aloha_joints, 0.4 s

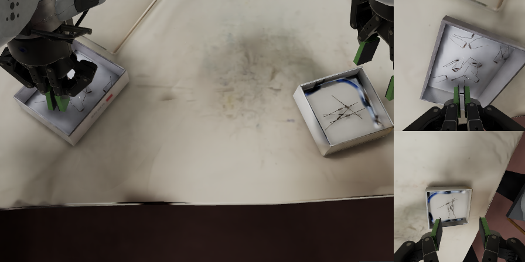R joints 21 -16 -7 -160 -2 130 84, 293 -224 119, -24 -6 -97, -89 -38 24, 61. L joints -14 0 -2 -161 0 149 -3, 306 210 36, -18 6 -98, -23 -97 -1, 9. Camera -14 2 689, 38 1 -93, -1 -100 -2
[-0.244, -0.004, -0.040, -2.812, 0.000, 2.609, -0.045, 0.10, 0.367, -0.285, -0.123, -2.797, -0.032, 2.266, 1.459, 0.69]

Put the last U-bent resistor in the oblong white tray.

[-0.244, -0.005, -0.040, -2.816, -0.002, 2.610, -0.041, 0.00, 0.367, -0.285, -0.123, -2.797, -0.032, 2.266, 1.459, 0.69]
